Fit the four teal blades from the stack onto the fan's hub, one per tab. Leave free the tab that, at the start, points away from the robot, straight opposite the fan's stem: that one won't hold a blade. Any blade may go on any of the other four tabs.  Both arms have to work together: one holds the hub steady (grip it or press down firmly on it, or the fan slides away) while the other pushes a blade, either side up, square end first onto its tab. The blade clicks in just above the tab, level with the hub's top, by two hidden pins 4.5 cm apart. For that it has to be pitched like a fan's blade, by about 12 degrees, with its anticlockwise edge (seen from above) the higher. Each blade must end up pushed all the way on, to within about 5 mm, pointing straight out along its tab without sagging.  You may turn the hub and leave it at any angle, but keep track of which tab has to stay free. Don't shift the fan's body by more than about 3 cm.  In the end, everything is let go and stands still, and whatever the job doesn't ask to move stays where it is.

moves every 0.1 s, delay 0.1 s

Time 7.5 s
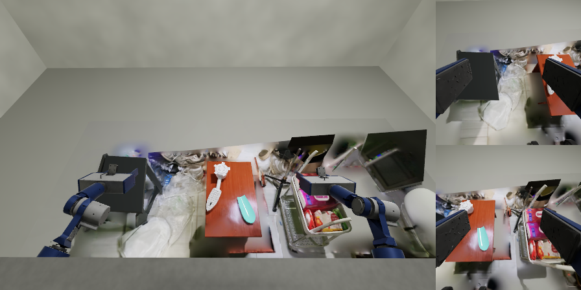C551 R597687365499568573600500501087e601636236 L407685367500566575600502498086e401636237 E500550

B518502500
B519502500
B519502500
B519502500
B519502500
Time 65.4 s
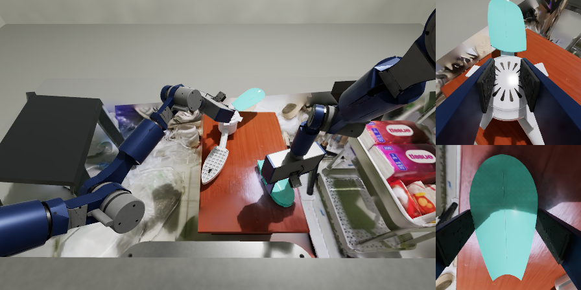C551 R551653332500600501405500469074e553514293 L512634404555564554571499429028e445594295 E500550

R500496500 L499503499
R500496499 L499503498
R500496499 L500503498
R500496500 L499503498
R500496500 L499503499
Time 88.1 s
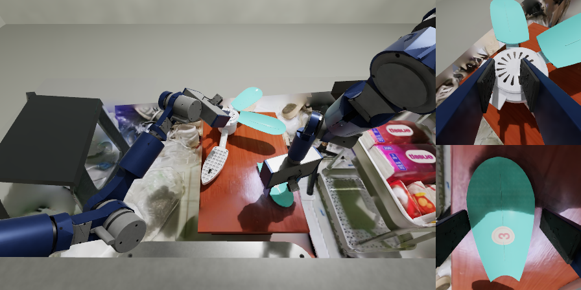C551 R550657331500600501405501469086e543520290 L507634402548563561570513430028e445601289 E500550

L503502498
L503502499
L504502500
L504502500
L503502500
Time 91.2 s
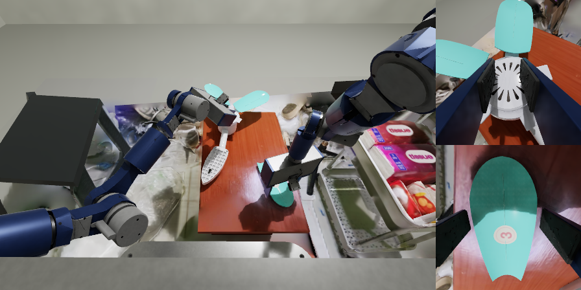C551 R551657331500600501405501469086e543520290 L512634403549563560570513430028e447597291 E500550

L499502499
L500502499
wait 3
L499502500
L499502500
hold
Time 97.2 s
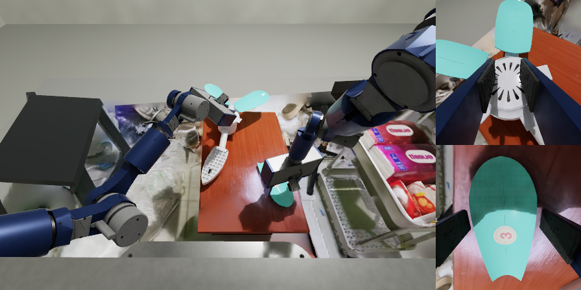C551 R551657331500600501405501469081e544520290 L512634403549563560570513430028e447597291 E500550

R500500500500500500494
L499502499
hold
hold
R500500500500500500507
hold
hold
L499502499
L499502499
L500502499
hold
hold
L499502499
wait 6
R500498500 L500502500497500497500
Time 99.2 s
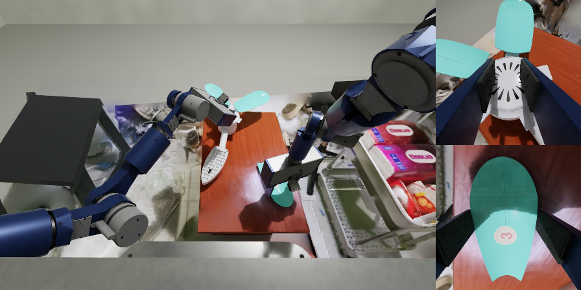C551 R551657331500600501405501469074e544520290 L512634403549563560570513430028e447597292 E500550

R500495500 L500503501494500494500
R500494500 L499503500494500495500
R500495500 L499502500496500497500
R500495500 L499503500497501498500
R500495500 L499503499497501498500
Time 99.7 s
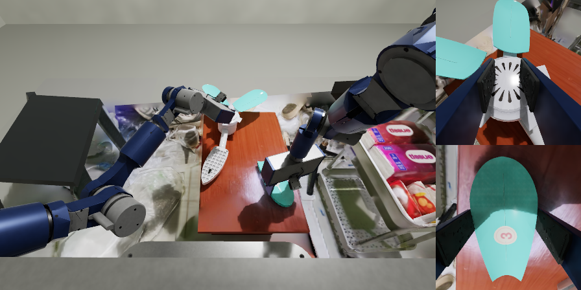C551 R551655331500600501405501469074e543518289 L512634404554564555571502429028e445595294 E500550

R500497500 L499502499
R500497500 L499503499
R500497500 L498504498
R500496500 L498504498
R500496500 L499504498
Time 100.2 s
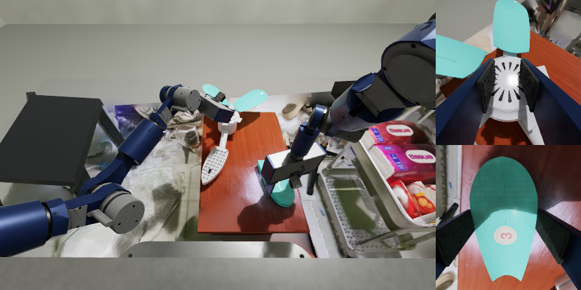C551 R551653331500600501405501469074e543517288 L512634404555563554571499429028e444594295 E500550

R500496501 L499504498
R500496500 L499505498
R500497500 L499505498
L499506497
L498507497
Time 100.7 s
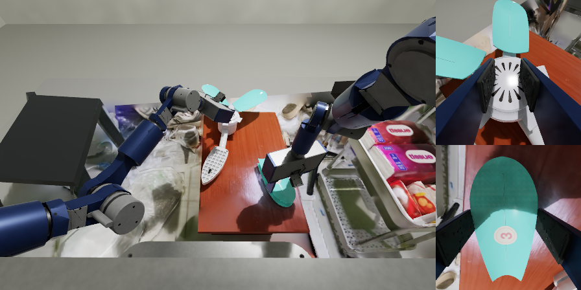C551 R551651331500600501405501469074e543516287 L512634404556563555571499429028e444595295 E500550

L498507497
L499506497
L499505497
L498505497
L498505497
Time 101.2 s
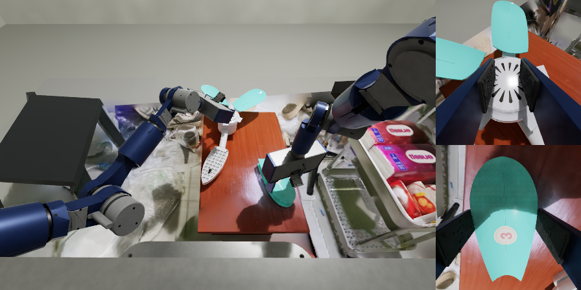C551 R551651331500600501405501469074e543516287 L512634404556562555571499430028e444595294 E500550

L499505497
L499505497
L498505498
L499506497
L499505497
L498505498
L498505497
L499505497
L499506497
L499505498
L498505497
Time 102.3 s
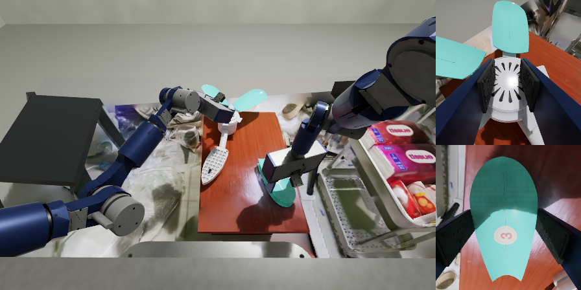C551 R551651331500600501405501469074e543516287 L512634404556562555571499430028e444596294 E500550

L498505497
L499505497
L499505497
L498506497
R498500501500498500500e501500501 L499505497
R492500505499494501500e504501505 L499505498
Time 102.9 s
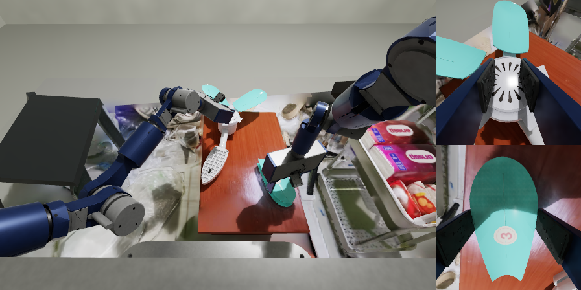C551 R551651331500600501405501469074e543516287 L512634404556562555571499430028e444596294 E500550

R485500511498488502500e508503509 L498506498
R480499517499484502500e512504513 L499505497
R479496523500481502500e515504516 L499505497
R482494530501478502500e518506518 L498505497
R487491536502478501500e520508519 L498505497
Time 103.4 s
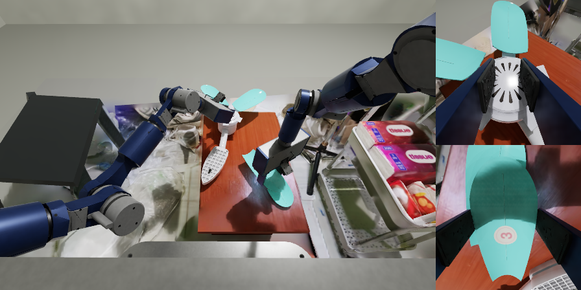C551 R542649341497600500418498443074e549518293 L512634404556562555571499430028e444595294 E500550

R493488542504479499500e521510519 L499506497
R501486547505480498500e522511519 L499505497
R509485549506483496500e522512517 L498505497
R515483550508486495500e521511515 L498505498
R520483546507489495500e519510513 L499505498
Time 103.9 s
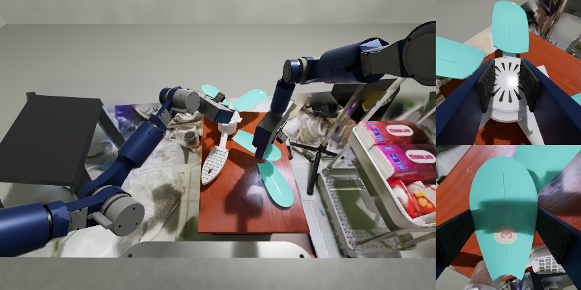C551 R541642365500600509444507417073e560523302 L512634404556562555571499430028e444596294 E500550

R521485539506492495500e516509510 L499505497
R519489530505495496500e512507507 L499505497
R512493517503498497500e507504504 L498505497
R504498505e502501501 L498505497
L499506497
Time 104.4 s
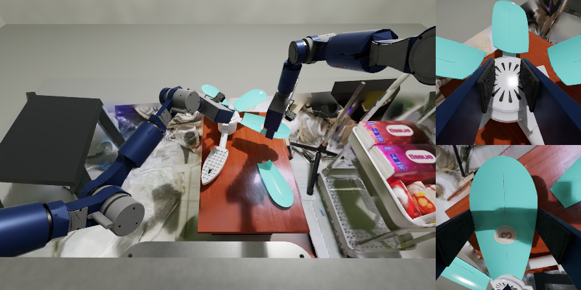C551 R550635381506598518455519413073e566527306 L512634404556562555571499430028e444596294 E500550

L499505497
L498505498
L498506498
L499505497
L499505497
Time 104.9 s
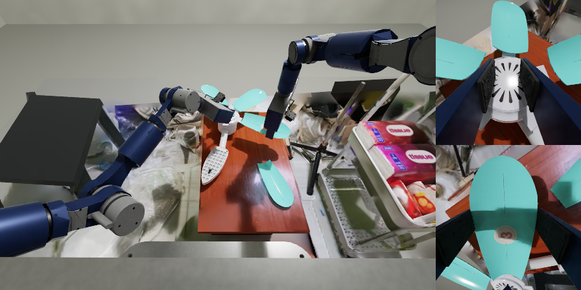C551 R550635381507598518455519413073e566527306 L512634404556562555571499430028e444595294 E500550

L498505497
L498505497
L498506497
L499505497
L499505497
L499505498
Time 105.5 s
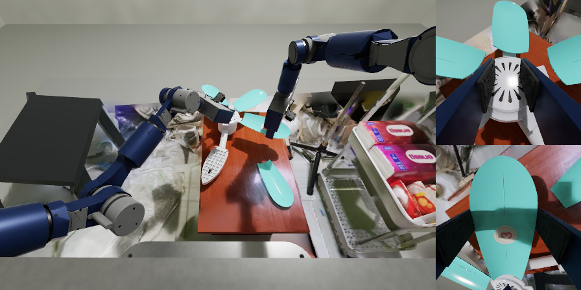C551 R550635381507598518455519413073e566527306 L512634404556562555571499430028e444596294 E500550

L498505498
L498505497
L499505497
L499505497
L498506497
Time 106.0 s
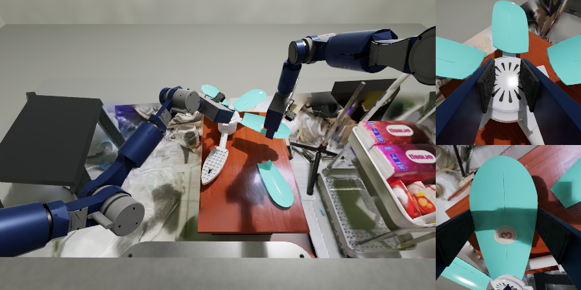C551 R550635381507598518455519413073e566527306 L512634404556562555571499430028e444596294 E500550

R499499501 L498505498
R497499502 L499505497
R496500502500500499500 L499506497
R496499501 L499505497
R497499501500501499500 L499505497
R498500502 L498505497
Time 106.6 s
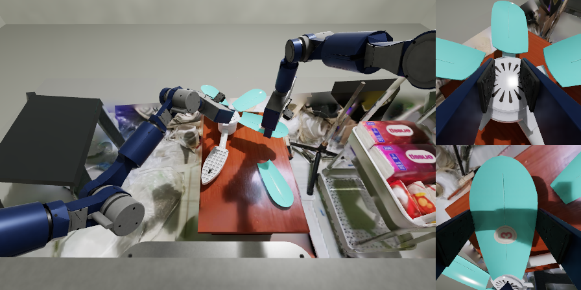C551 R548635382507598518454519413073e565528307 L512634404556562555571499430028e444596294 E500550

R497501502 L498505497
R498500501 L499506497
R498500501 L499505498
R497500502 L498505498
R497500501 L498505497
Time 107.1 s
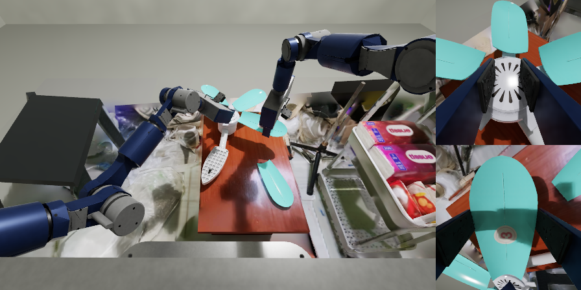C551 R547635382508598518454519414073e565530307 L512634404556562555571499430028e444595294 E500550

L499505497
L499505497
L499505497
L498505498
L498505498
L499505497
L499505497
L499505497
L498505497
L498505497
L499506497
L499506497
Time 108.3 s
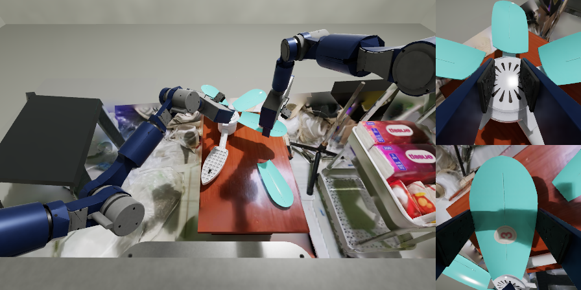C551 R547635383508598517454519414073e564531307 L512634404556562555571499430028e444596294 E500550

L499505498
L499505498
L499505497
L499505497
L498505497
R500500500500499500500 L498505497
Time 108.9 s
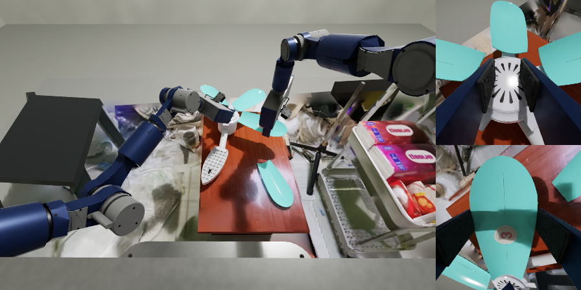C551 R547635383509598517454519413073e564531307 L512634404556562555571499430028e444595294 E500550

R500500500500497499500 L499505497
R499500501 L499505497
R497500502 L499506497
R498500502 L499505497
R498500502 L499505497
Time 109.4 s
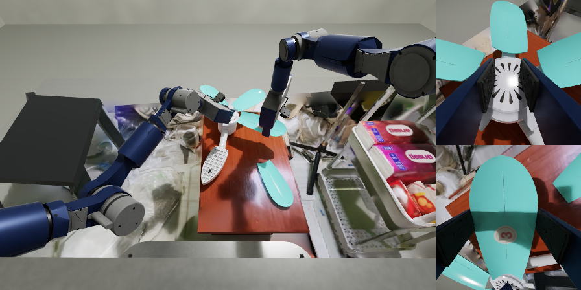C551 R547635383509598517456520412073e564532307 L512634404556562555571499430028e444596294 E500550

R498499503500499500500 L500505496499502501500
R498499503 L500505496
R498500503500498500500 L500505497
R498500502 L500506496
L499505497
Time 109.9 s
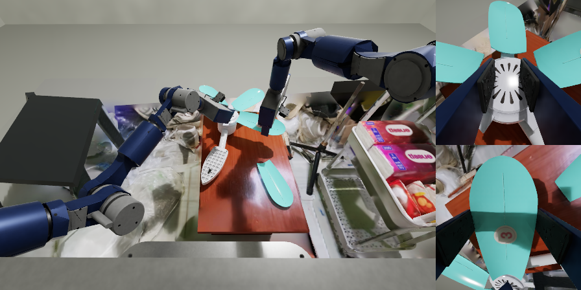C551 R546635384509598517458519411073e564534308 L512634404556562555570500429028e444595295 E500550

L499505497
R500500499 L499505497
R501501498500501501500 L498506497
R502501498500502501500 L498506497
R503501497 L498505498499500501500
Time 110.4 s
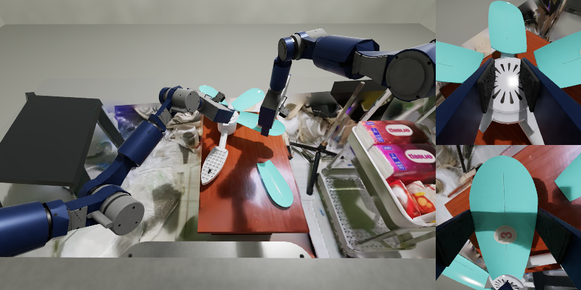C551 R546635384508598517457519412073e564533308 L512634404556562555571499429028e444595295 E500550

R502500498 L498505498
L498505497
L498505497
L499506497
L499506497
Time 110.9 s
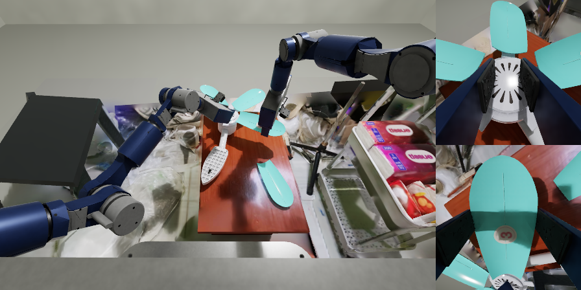C551 R546635383508598518457519412073e564532308 L512634404556562555571498429028e444595295 E500550

L499505497
L499505497
L498505497
L498505497
L499505497
L499505497
L499506497
L499505497
L498505497
R500501500500501500514 L500501499
R500501500500501500513 L502497500
R501494498 L501495500
R502488497 L501494500
R501487497 L502493501
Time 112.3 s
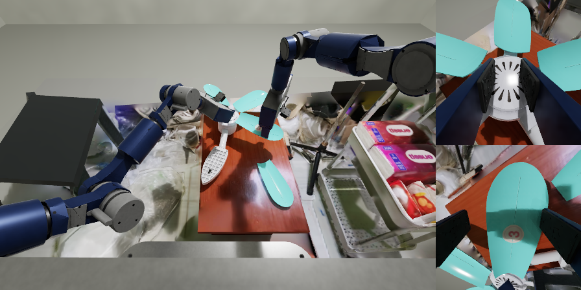C551 R546633383508598517456519412086e564530307 L511634404555564553570499429028e444594295 E500550

R500491498 L502494501
R502493497 L498497500501499501500
R505494496 L495498500502499502500
R505493496 L496499500503500502500
R505493497 L496499499502500502500
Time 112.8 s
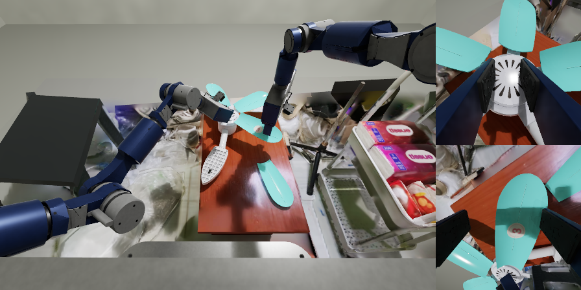C551 R547629381508598517456519412086e564525305 L510634403553565554571501429028e445594295 E500550

R504495497 L496500499502500502500
R504495497 L497499500
R504495498 L497499499501500501500
R503496498 L497499500502500502500
R502497498 L497500500
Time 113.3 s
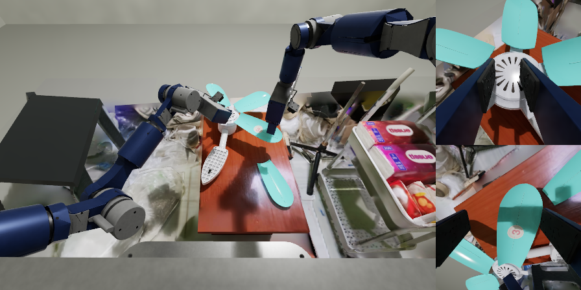C551 R549626379508598517456519412086e565520303 L508633403551565556570506429028e445597293 E500550

R502497499 L498499500
R503497498 L498499500501500501500
R503497498 L498499500
R502497499 L498499500501500501500
R502498499 L498499500
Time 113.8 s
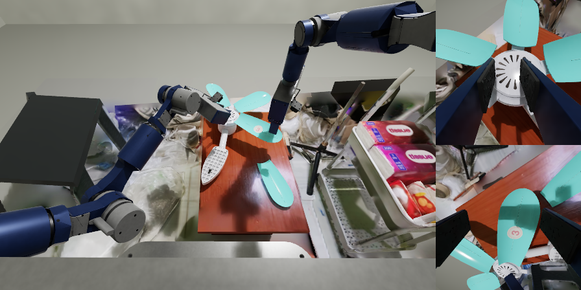C551 R551624378508598517456519412086e566518302 L507633403550565557570508429028e445598292 E500550

R502498498 L498500499501500501500
R502497498 L498499500
R502497499 L498499500502500501500
R503497499 L498499500
R503497498 L498500499
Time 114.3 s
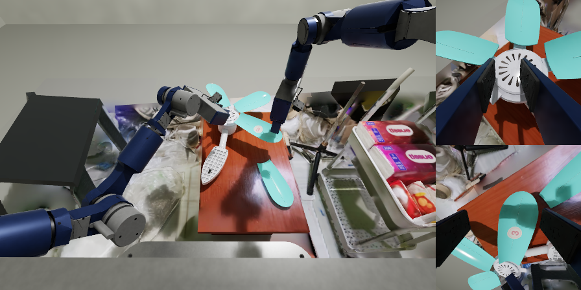C551 R552622377508598517456519412086e566516301 L506633402549565559570511429028e445599291 E500550

R502498499
hold
hold
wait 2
R500494500
R500489500
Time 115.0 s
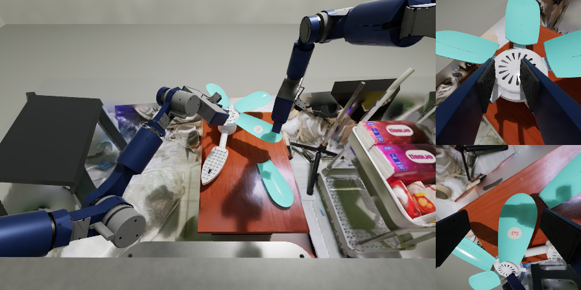C551 R552621376508598517456519412086e567515301 L506633402549565559570511429028e445600291 E500550

R500487500
R500486500
R500492500
hold
hold
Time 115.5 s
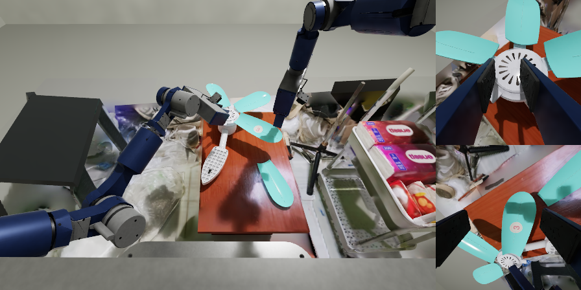C551 R552615377508598518456519412086e567512299 L506633402549565559570511429028e445600291 E500550

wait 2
R497503497e498500499
R491511488498502502500e494501498
R483521476495504504500e489502497
R478530466493507506500e485503495
R478535459493510506500e481503493
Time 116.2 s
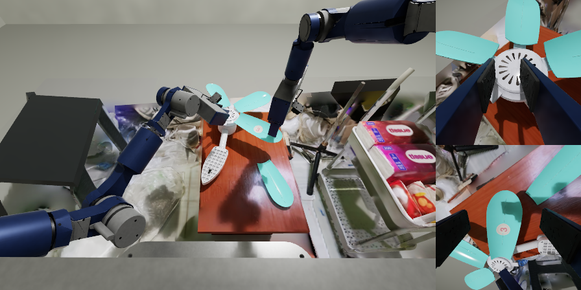C551 R547622369504599512451512414086e564513298 L506633402549565559570511429028e445600291 E500550

R481537454493514506500e478503491
R486536453492517505500e477504490
R493535454493520504500e476506489
R501531460496522502500e477505488
R509527465497523500500e478505487
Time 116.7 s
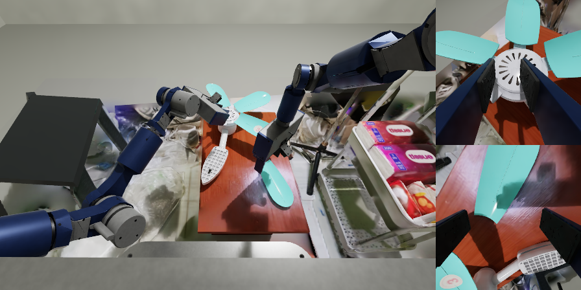C551 R540641345496600499426496433086e552515293 L506633402549565559570511429028e445600291 E500550

R516522472499522499500e480505488
R520517478501520498500e483504488
R520512484501518497500e486504490
R517507489501514497500e489503492
R510504494502507498500e494501495
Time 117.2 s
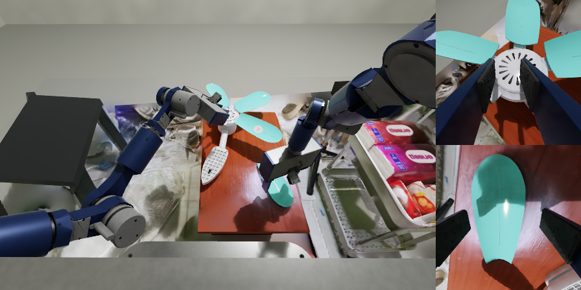C551 R549651332499600500406499465086e543517288 L506633402549565559570511429028e445600291 E500550

R504501498e498500498
hold
hold
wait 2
R499506500499500501500 L498505500
R499510500 L497508500
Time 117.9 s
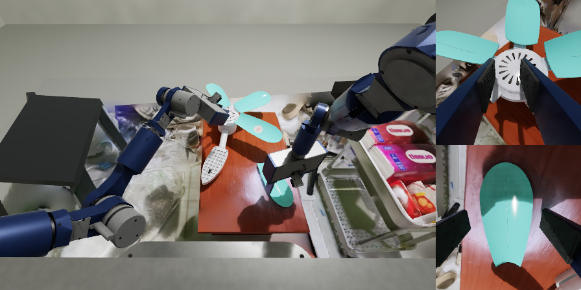C551 R551652332500600502405501469086e542517287 L506633402549565559570511429028e445600291 E500550

R499510499 L497509499
R499508500 L498507499
R499508500 L500504499
R499508500 L502503498
R500507500 L502502497
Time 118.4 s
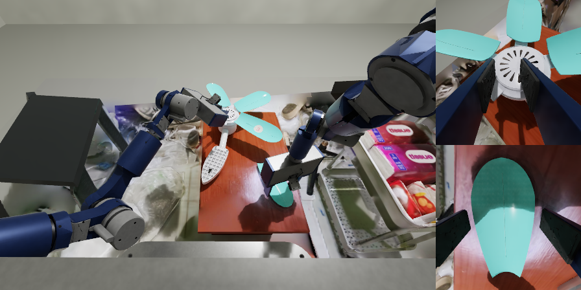C551 R551657331500600501405500469086e542520289 L505634403549563560570512430028e444601290 E500550

R500504500 L502502497
L503503498
L504502498
L503502498
L503503498
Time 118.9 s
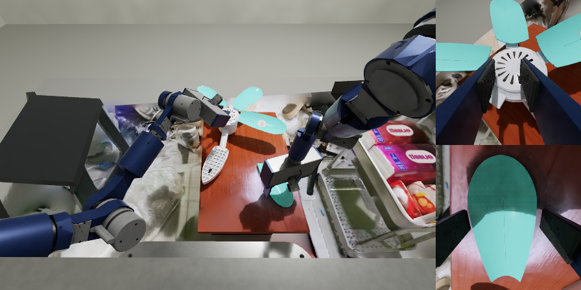C551 R551658331500600501405500469086e543521290 L507634402549563560570512430028e445601290 E500550

L503502499
L503502499
L503502499
L503503500
L503503500
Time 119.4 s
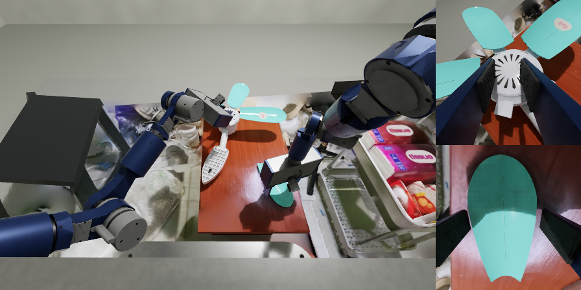C551 R551658331500600501405500469086e543521290 L509634402549563560570512430028e446600290 E500550

L503502501
L503502501
L503502501
L502502502
L502502502
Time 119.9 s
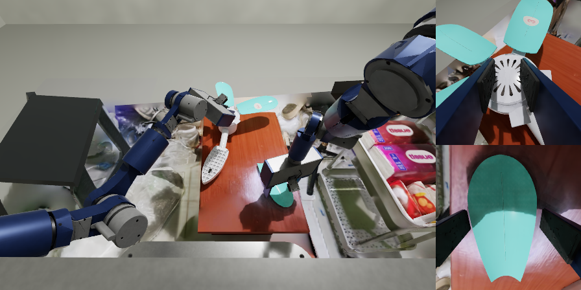C551 R551658331500600501405500469086e543521290 L511634403550563560570511430028e446598291 E500550

L501502502
L500502501
L499502499
L499502499
L499503499
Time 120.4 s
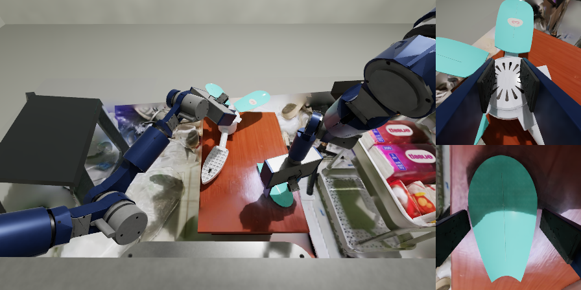C551 R551658331500600501405500469086e543521290 L512634404550563560570511430028e446597292 E500550

L499503499
L499502499
L499502500
L499503499
hold
hold
